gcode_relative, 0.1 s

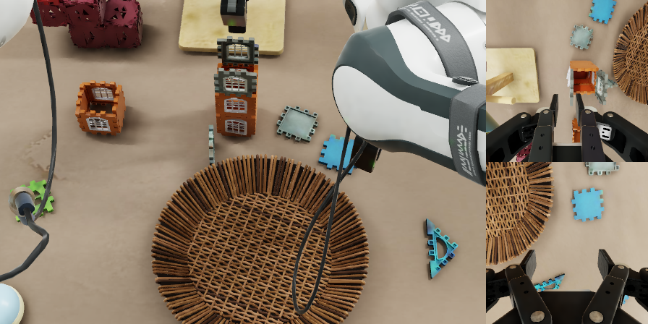R 463 -142 121, 0 0 -100, 91 -42 0, 72. L 601 33 186, 2 -1 -100, -100 3 -2, 26. Camera -7 2 867, 50 2 -86, 4 -100 0

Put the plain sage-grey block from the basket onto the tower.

T1 G91 G1 X0.0 Y0.0 Z0.0 A0.0 B0.0 C0.0 S72.2
T2 G91 G1 X-7.4 Y2.2 Z-0.4 A0.0 B-0.2 C-5.6 S26.3
